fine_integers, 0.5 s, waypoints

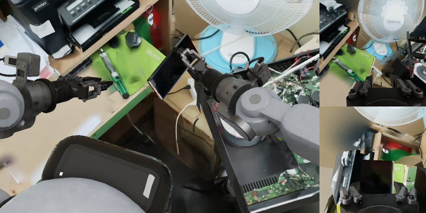R 552 62 194, 55 69 -46, -6 -52 -85, 77. L 422 221 210, 69 -38 -62, -18 -92 36, 39. Camera -9 -58 1042, 44 14 -89, 30 -95 0
55229,6191,19421,-20680,4074,-5875,7659,42237,22139,20990,25092,-388,10782,3862

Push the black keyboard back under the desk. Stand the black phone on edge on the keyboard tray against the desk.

54810,8424,18749,-19339,5156,-5950,6481,43550,19267,23286,24155,-2289,10884,3474
